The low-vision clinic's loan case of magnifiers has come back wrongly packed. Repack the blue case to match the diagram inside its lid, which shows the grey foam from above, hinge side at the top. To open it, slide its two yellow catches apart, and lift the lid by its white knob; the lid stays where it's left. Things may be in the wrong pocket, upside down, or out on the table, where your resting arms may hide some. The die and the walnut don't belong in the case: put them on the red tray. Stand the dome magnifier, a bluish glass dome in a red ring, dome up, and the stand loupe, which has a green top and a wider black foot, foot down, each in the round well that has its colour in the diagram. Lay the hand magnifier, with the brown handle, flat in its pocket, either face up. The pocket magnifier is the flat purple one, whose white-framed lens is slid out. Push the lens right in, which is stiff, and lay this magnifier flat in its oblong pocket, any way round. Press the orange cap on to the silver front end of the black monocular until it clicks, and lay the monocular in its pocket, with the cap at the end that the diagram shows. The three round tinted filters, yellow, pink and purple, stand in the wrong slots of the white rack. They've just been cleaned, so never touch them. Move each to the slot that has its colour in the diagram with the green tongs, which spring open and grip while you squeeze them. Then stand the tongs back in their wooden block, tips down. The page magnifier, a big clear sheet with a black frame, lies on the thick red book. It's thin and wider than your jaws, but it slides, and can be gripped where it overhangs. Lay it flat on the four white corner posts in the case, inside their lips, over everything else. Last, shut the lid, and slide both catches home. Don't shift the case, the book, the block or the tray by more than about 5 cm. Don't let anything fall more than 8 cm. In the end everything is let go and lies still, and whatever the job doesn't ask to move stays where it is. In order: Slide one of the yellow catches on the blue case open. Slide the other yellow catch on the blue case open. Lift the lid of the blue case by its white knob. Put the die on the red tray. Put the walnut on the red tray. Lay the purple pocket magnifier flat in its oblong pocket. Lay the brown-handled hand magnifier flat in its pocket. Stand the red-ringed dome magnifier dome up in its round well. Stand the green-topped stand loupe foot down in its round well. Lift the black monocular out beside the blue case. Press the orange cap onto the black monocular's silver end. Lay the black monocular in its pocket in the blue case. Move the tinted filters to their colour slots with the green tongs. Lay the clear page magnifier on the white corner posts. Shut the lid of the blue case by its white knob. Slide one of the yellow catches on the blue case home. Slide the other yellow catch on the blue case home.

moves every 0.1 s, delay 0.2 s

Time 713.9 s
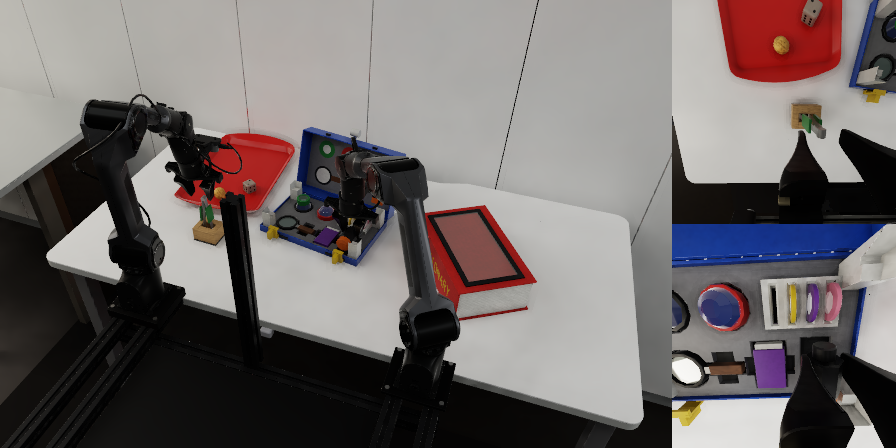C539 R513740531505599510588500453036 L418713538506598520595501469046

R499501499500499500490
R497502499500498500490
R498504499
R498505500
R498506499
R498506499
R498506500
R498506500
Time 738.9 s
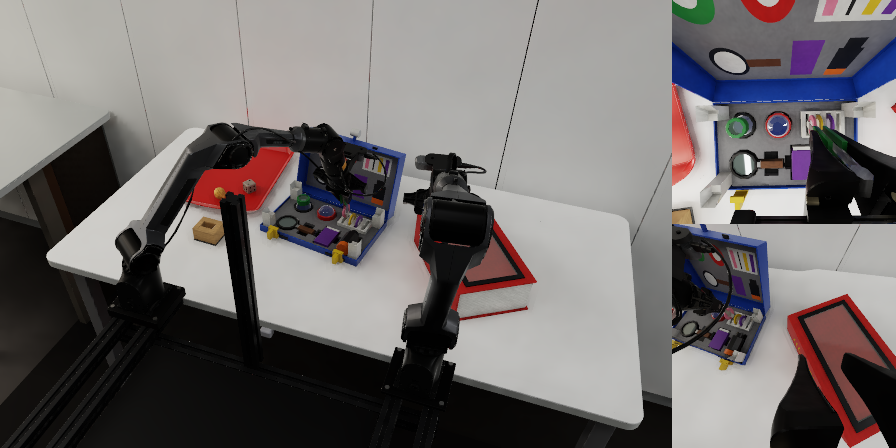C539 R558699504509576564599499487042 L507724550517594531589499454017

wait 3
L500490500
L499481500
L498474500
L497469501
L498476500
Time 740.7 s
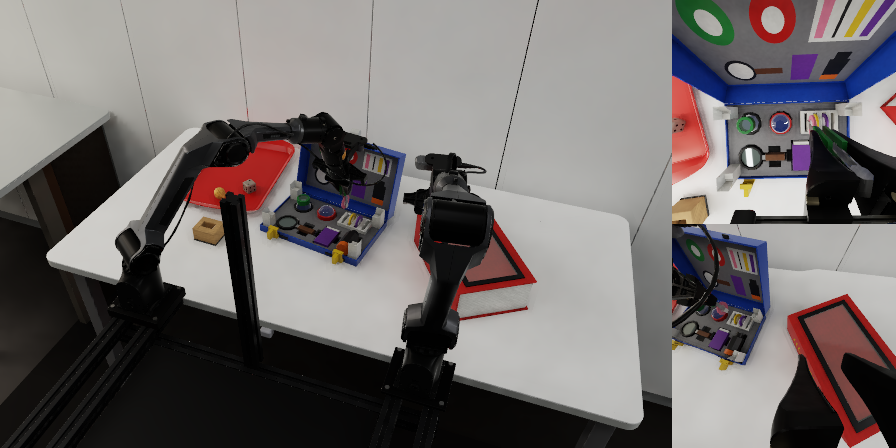C539 R558699504509576564599499487042 L507716551517593532588500453017

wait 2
L500507500
L500513500
L501518499
L501522499
L501521500
L501520500
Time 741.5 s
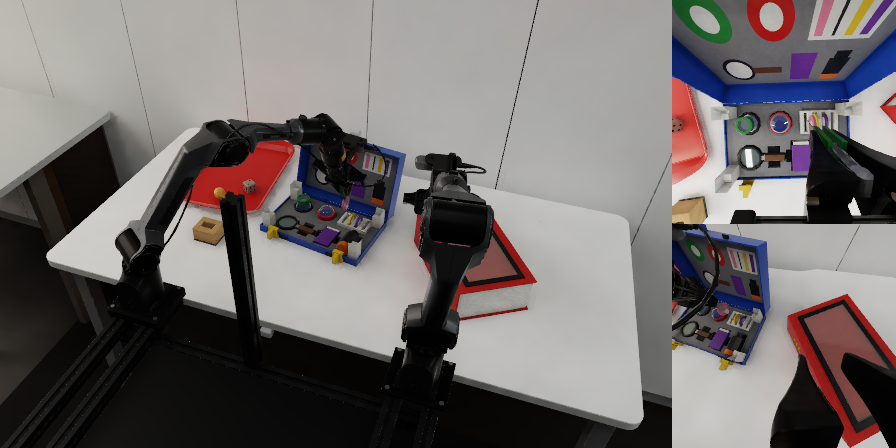C539 R558699504509576564599499487042 L507718550517593531588500453017

L501516500
L501515500
L501514500
L501514500
L500512500
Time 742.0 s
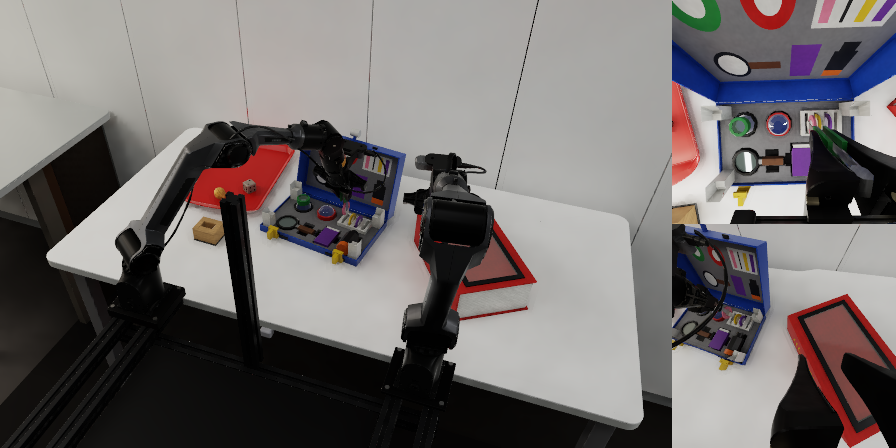C539 R558699504509576564599499487042 L507722550518593531588499453017

L500510500
L500509500
L500509500
L500509500
L500507500
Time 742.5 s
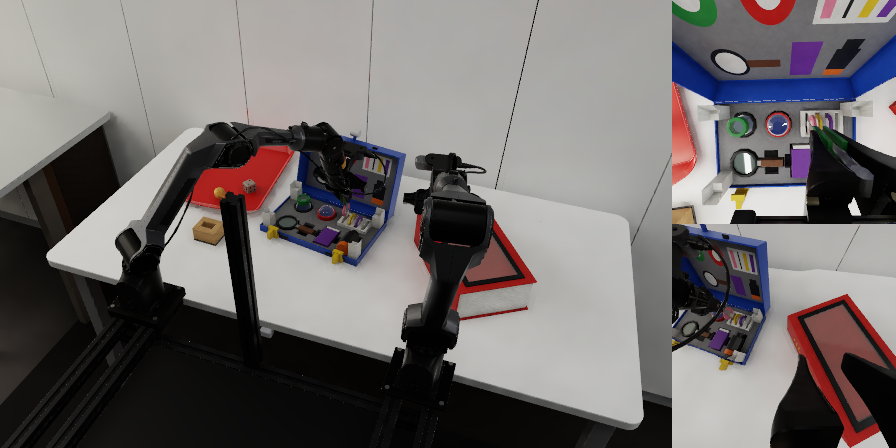C539 R558699504509576564599499487042 L507723550518593531589499453017

L500504500
hold
hold
hold
hold
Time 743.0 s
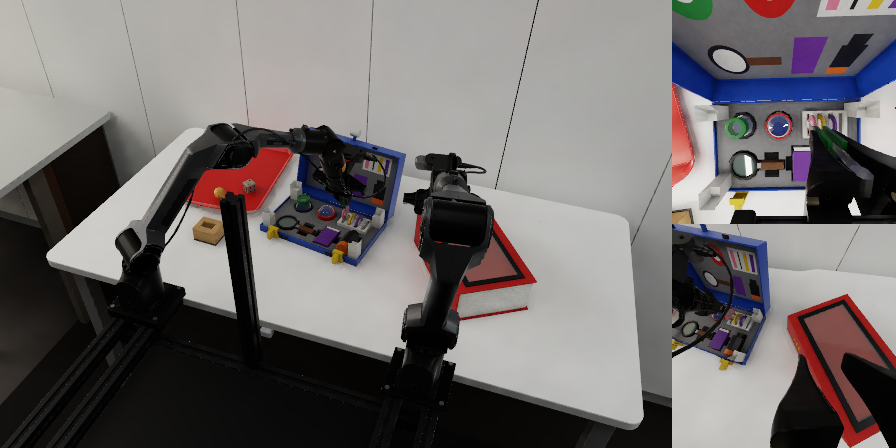C539 R558699504509576564599499487042 L507725550517593531589500454017

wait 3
L500500500501500500514
hold
L500500500500500500496
L499499500500500500490
L499499500500500500494
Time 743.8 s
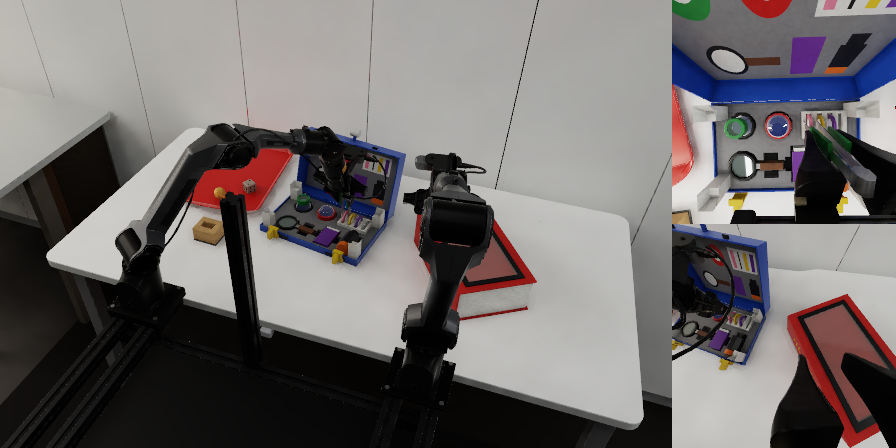C539 R558699504509576564599499487042 L507725550517593532588500453026

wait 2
L499491500
L499482499
L499477499
L500474500
L501478500
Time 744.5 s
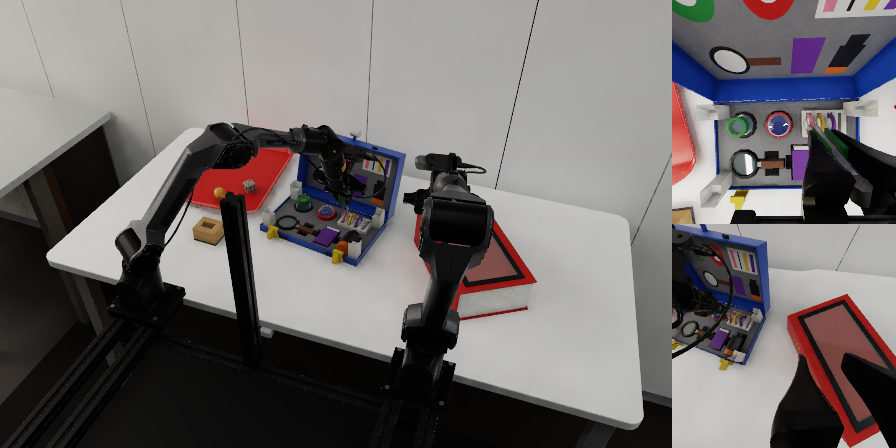C539 R558699504509576564599499487042 L507723550516593532589500454021

L501483500
L510490493499500500500
L519494487498500500500
L525497482497500500500
L525502480496500501500
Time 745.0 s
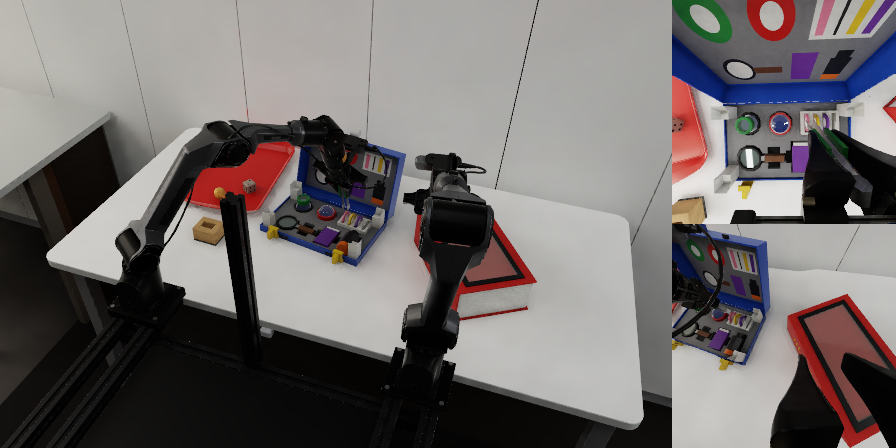C539 R558699504509576564599499487042 L509717550517593533588501453021

L516503486497499501500
L507502492
L502500496
hold
hold
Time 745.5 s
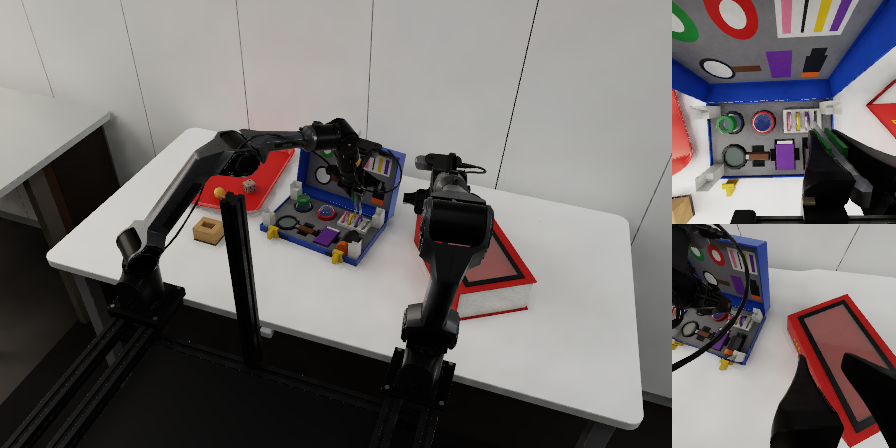C539 R558699504509576564599499487042 L515718545516594531588501453021

L501499498
hold
hold
hold
hold
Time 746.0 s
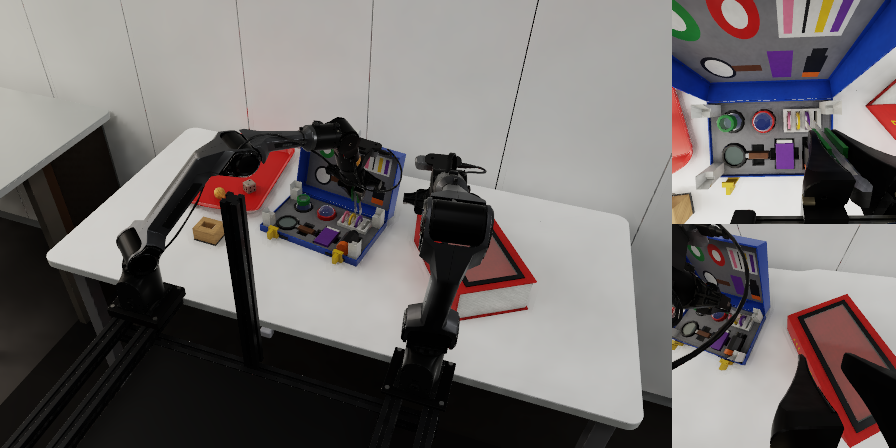C539 R558699504509576564599499487042 L515717545516594530588500453021

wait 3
L500505501
L500510502498500500500
L500514503
L499516504
L500514504
L500514505502500499500
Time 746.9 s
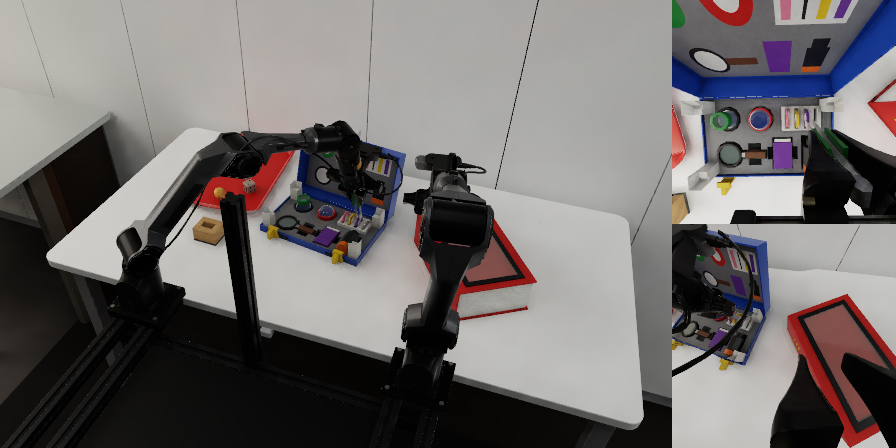C539 R558699504509576564599499487042 L516721544515595528589500454021

L500511504
L499507505
L498503505
L498502506
L498502506
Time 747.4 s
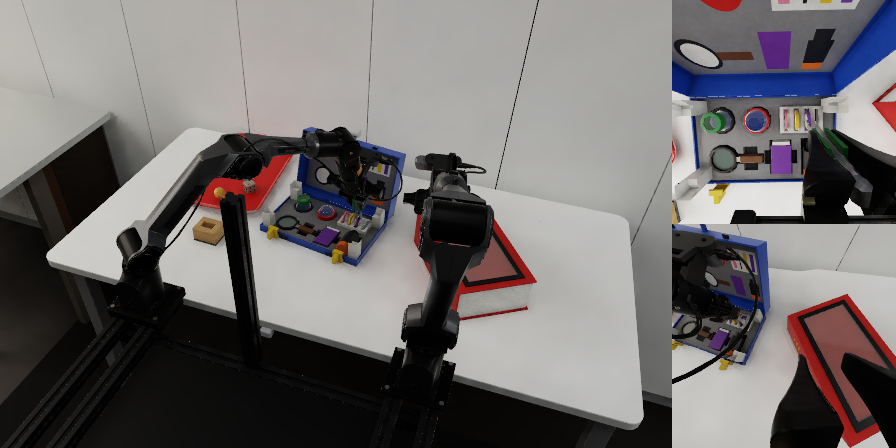C539 R558699504509576564599499487042 L516724544516595528589499454021

L498502506
L498502505501500501493
L498501503501500501493
L499501502
hold
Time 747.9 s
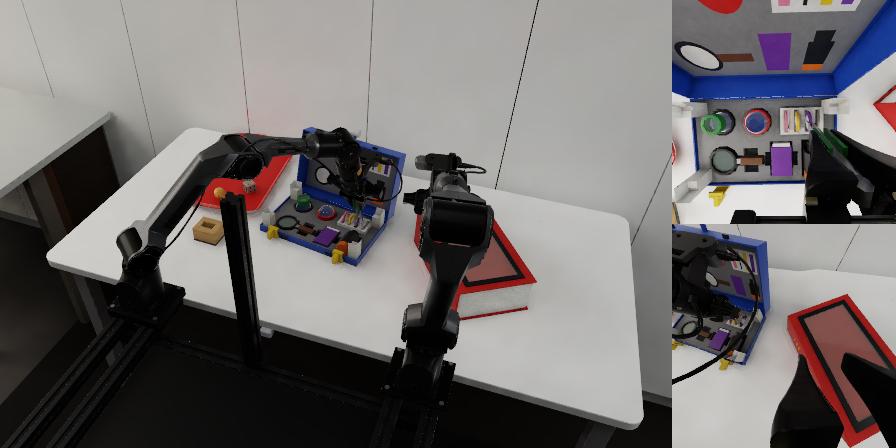C539 R558699504509576564599499487042 L516724545515594529589500454017

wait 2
L500491500
L500482499
L500477499
L499474499
L499478498
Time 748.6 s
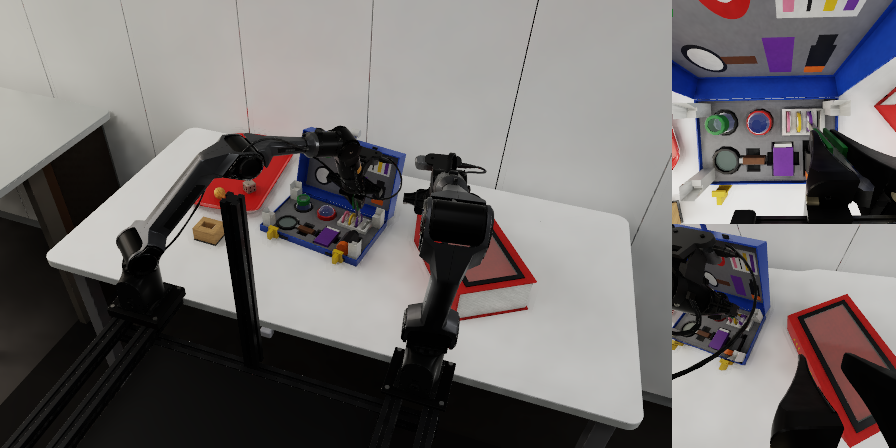C539 R558699504509576564599499487042 L516722545515594529589500454017

L499482498
L499486498
L499488498
L508490491
L516492485
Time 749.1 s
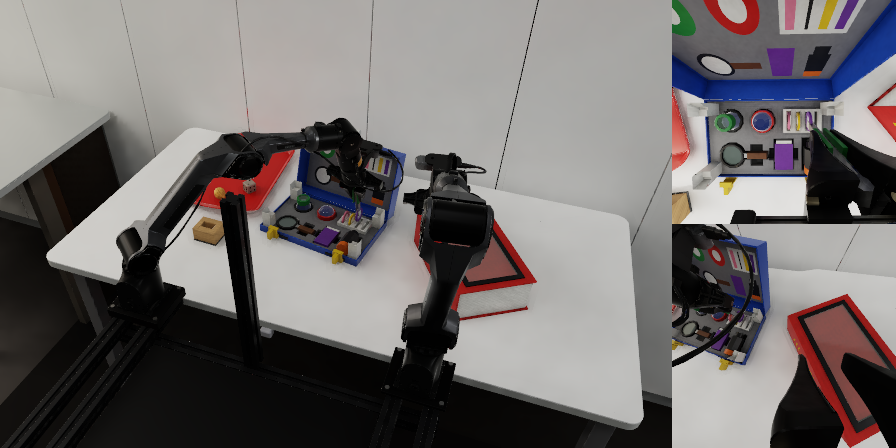C539 R558699504509576564599499487042 L516718545514595529589500455017

L514494486
L508498488
L502499493
L500497497
L500496497
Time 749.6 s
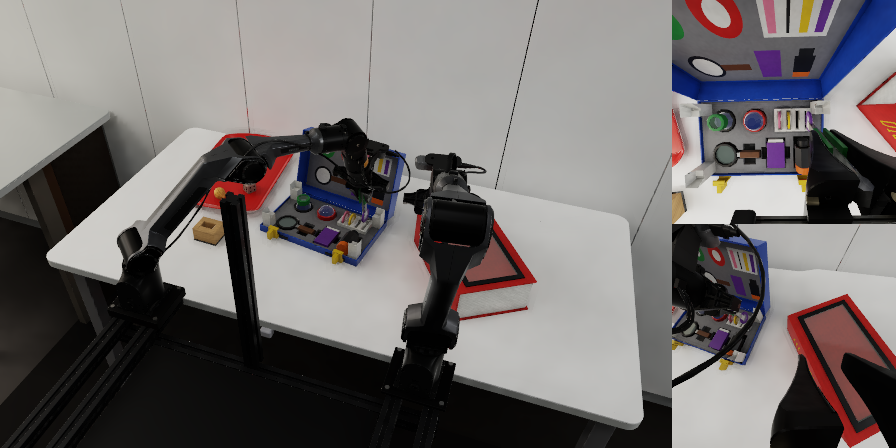C539 R558699504509576564599499487042 L519717543515594529589500454017

L500497498
L501498498
L501498498
hold
hold
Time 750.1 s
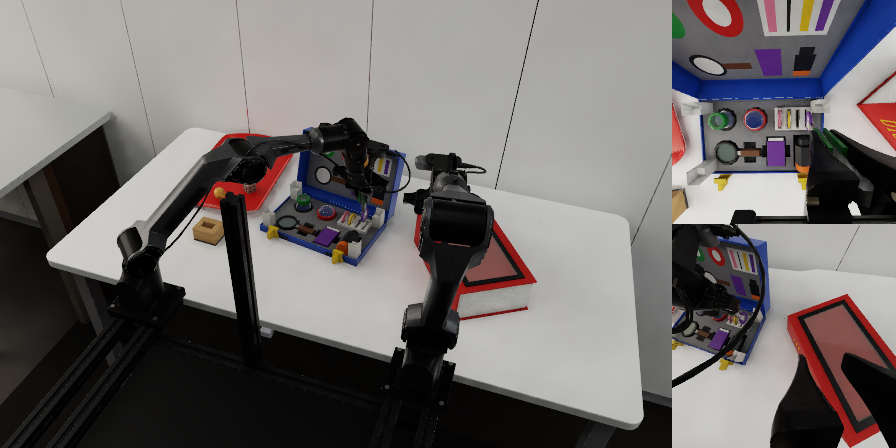C539 R558699504509576564599499487042 L519716542515594529589500454017

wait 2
L500503500
L500507500501501499500
L500509500
L502509501
L503507502
L503506502
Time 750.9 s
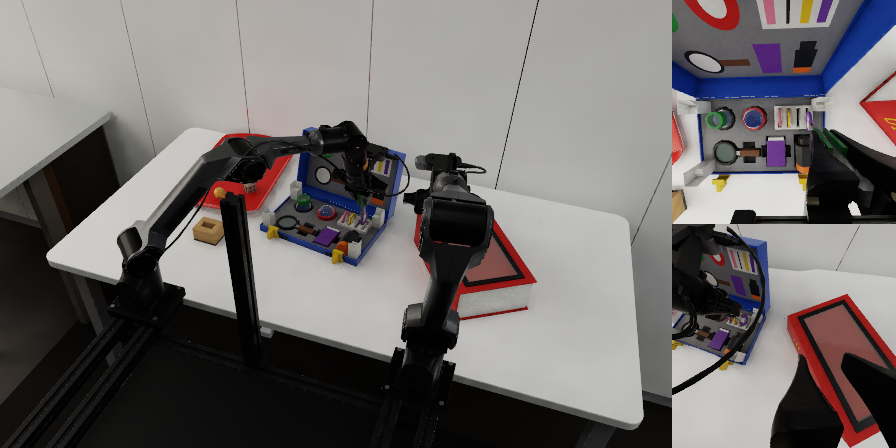C539 R558699504509576564599499487042 L519719542515595529589501454017

L502509501
L502512501
L502513501
L502514501
L501512501
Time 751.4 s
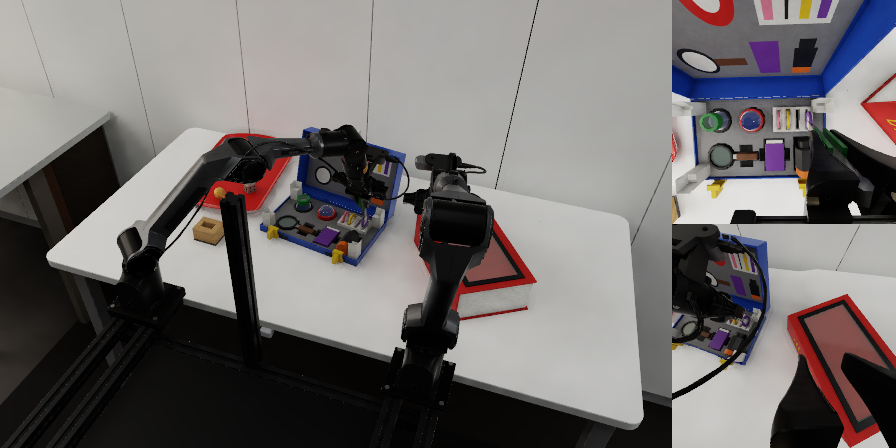C539 R558699504509576564599499487042 L520721542516594530589500453017

L501509500
L501507500
L501506501
L501505501
L501505501
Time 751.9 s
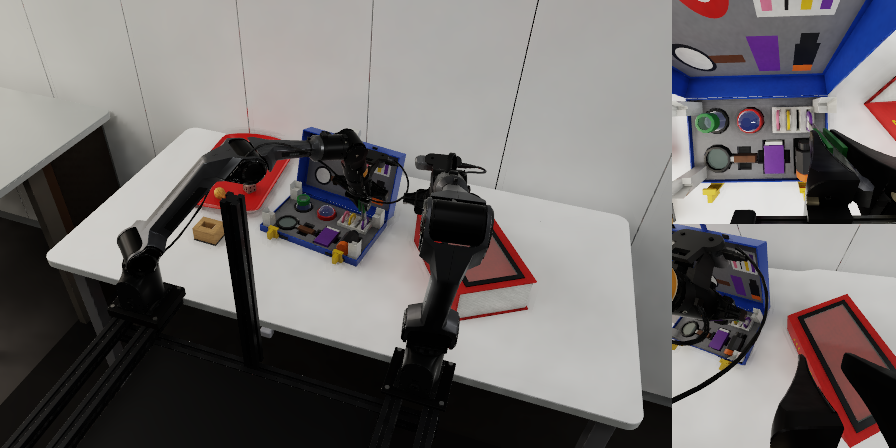C539 R558699504509576564599499487042 L519723542516594530589500454017

L501504501
L501503500
hold
hold
hold
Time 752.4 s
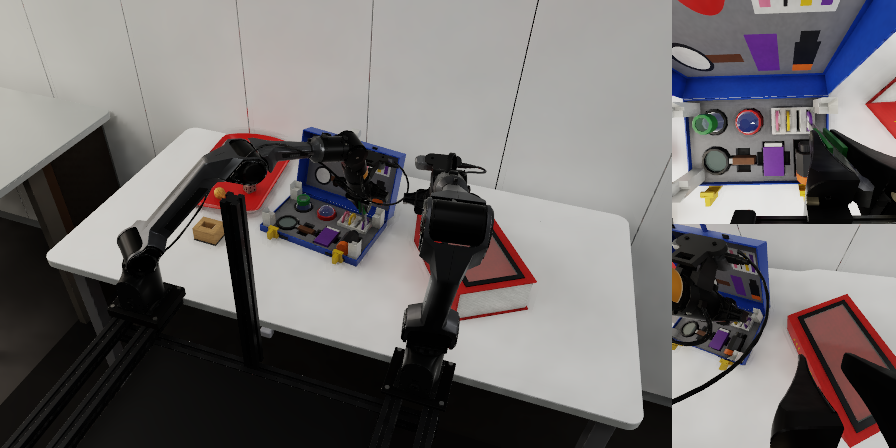C539 R558699504509576564599499487042 L520724542516594530588500453017

hold
L500499500500500500504
hold
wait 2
L500486500
L500473499
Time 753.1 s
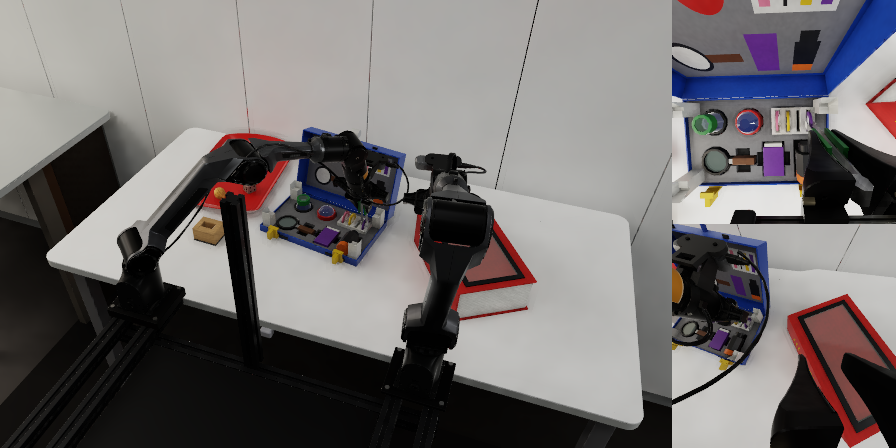C539 R558699504509576564599499487042 L520724542516594530588500453021

L499473499
L498479498
L488488505
L479495512
L474498516
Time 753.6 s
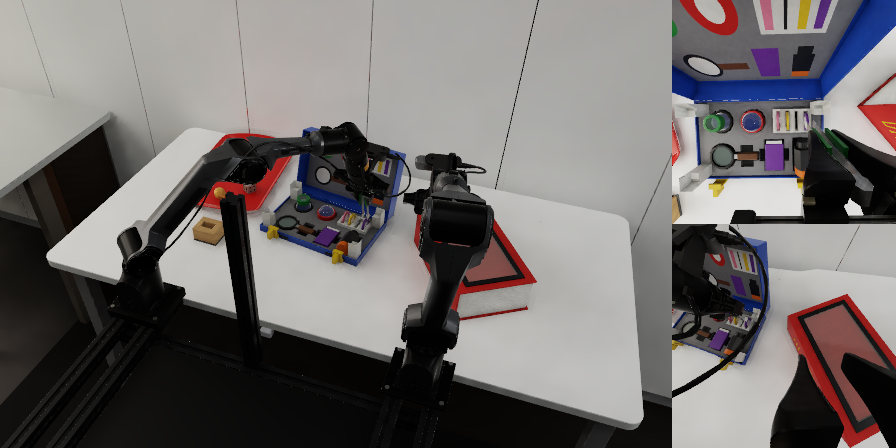C539 R558699504509576564599499487042 L520718542516594531588500453021

L473499520
L483498513
L492497506
L498496501
L501497498
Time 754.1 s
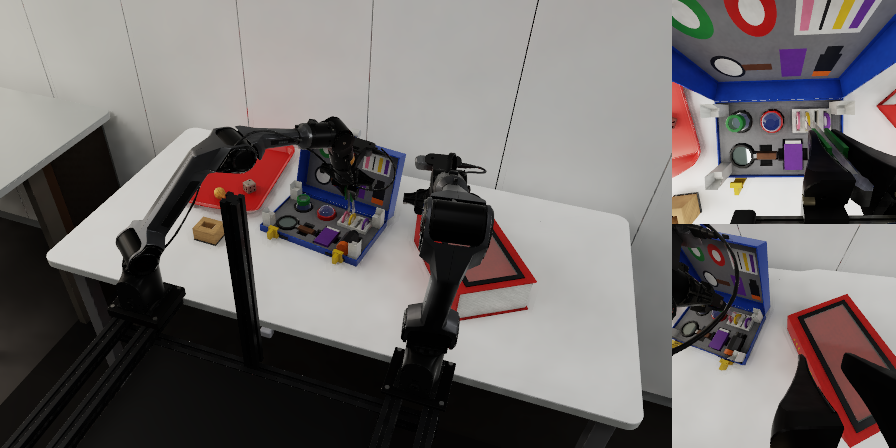C539 R558699504509576564599499487042 L511718548514594531589502454021

L500497498
L500497499
L500497499
hold
hold
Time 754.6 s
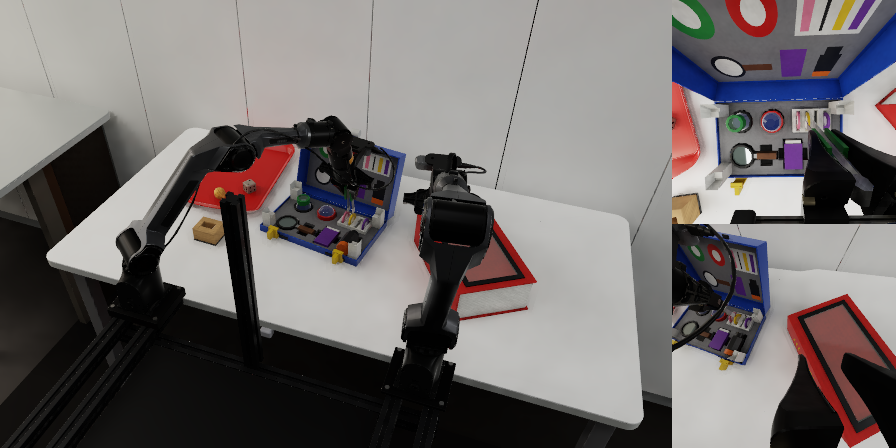C539 R558699504509576564599499487042 L511718547516594530588500453021

hold
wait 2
L500505499
L499510498
L499514499
L499515500
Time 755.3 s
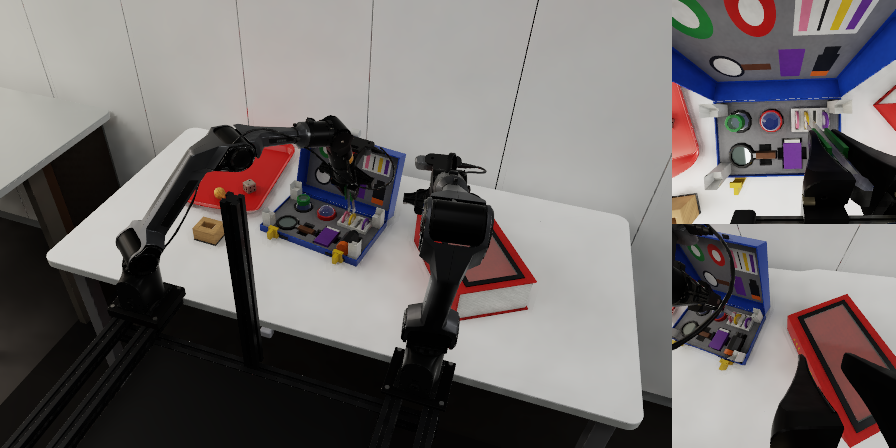C539 R558699504509576564599499487042 L511719547516594530588500453021

L500514501
L500515501
L500512501
L500510502
L499507502
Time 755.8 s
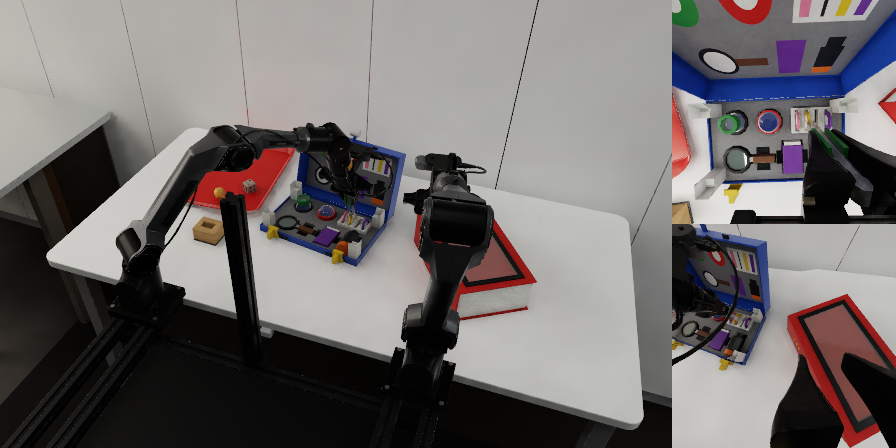C539 R558699504509576564599499487042 L511722547517594530588499452021

L499505502
L500504501
L500504501
L500504501500499501493
L500503502501499501493
L500501502501499501495
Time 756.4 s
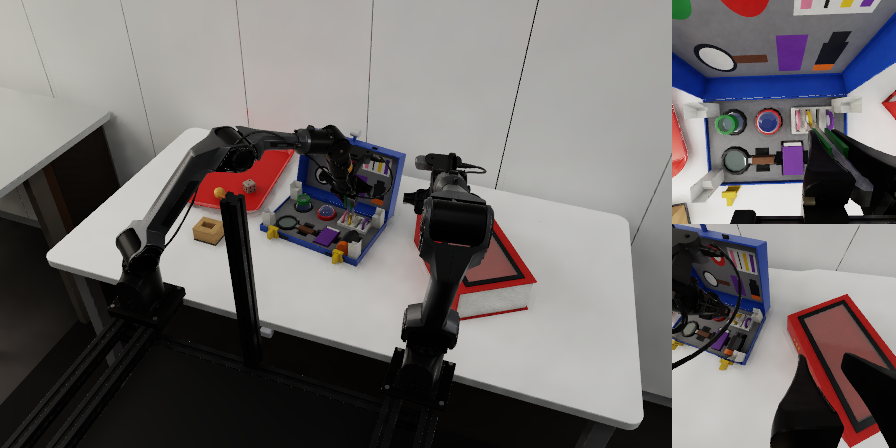C539 R558699504509576564599499487042 L511724547517594529588499453019

hold
hold
hold
L499500501500500500507
hold
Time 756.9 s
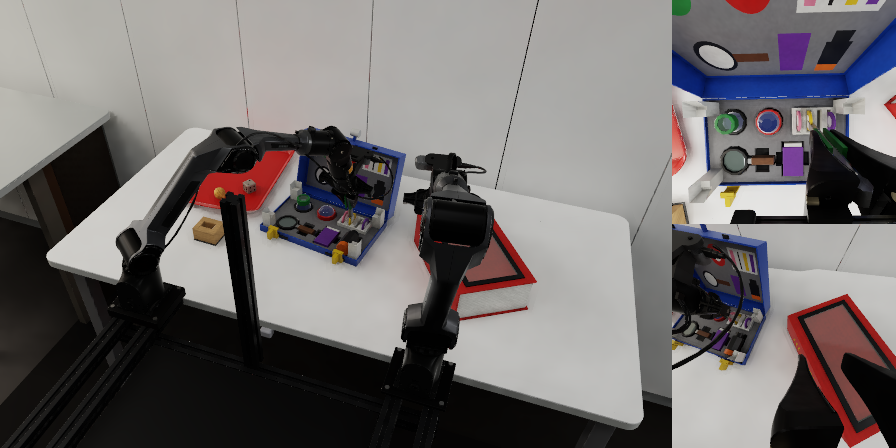C539 R558699504509576564599499487042 L511724547516594530589500454017

L499491500
L500482499
L500477499
L499474498
L499479498
L498485498
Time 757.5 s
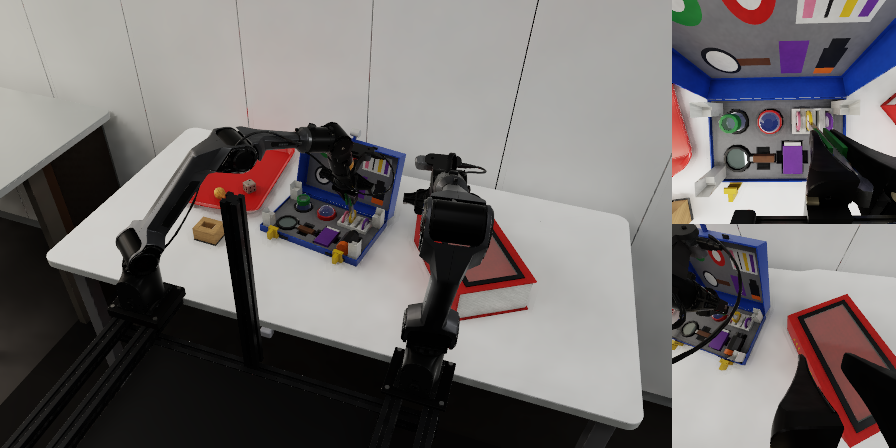C539 R558699504509576564599499487042 L511720547515594530589500454017

L499489497
L499491497
L508492492
L516494488
L515496488
